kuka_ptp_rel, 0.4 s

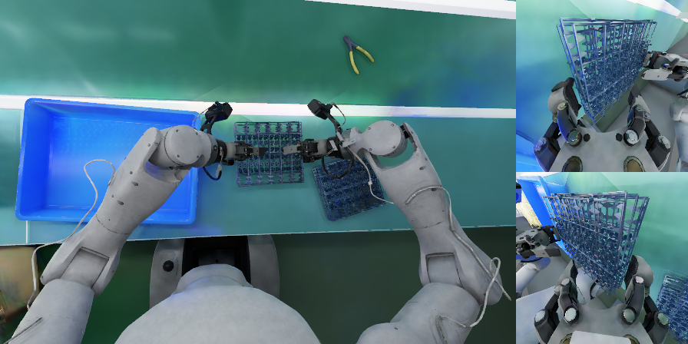R joints -44 -28 38 -91 24 10 68, 376 -209 109, -2 69 -72, 1 -72 -69, 87. L joints 58 -82 -53 -92 22 38 -69, 372 -81 112, 3 -70 -72, 4 -72 70, 88. Camera 295 -2 838, 3 -14 -99, -1 -99 14

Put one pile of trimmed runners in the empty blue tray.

R: PTP_REL {A1 1.48, A2 -1.99, A3 0.23, A4 -7.41, A5 0.51, A6 9.58, A7 -3.20}
R: GRIP(84.4)
L: PTP_REL {A1 -0.18, A2 8.01, A3 -2.66, A4 -7.12, A5 -4.67, A6 1.47, A7 -3.85}
L: GRIP(85.6)
